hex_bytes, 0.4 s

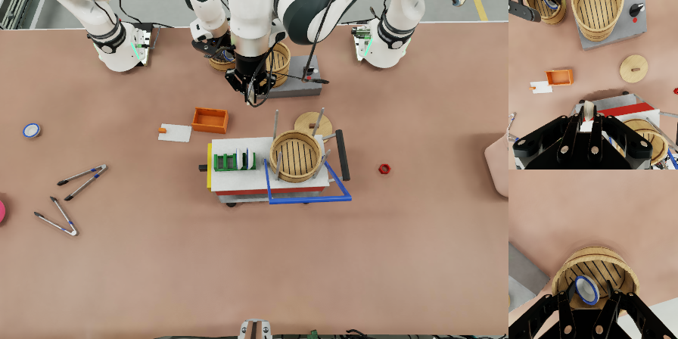R -126 907 846, 12 97 22, -88 0 48, 70. L -23 673 470, -2 99 -12, 98 0 -18, 23. Camera 933, -2 94 35, 100 2 0

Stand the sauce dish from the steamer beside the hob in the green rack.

8008008008008008003768D861F9F08187E68A1FF1
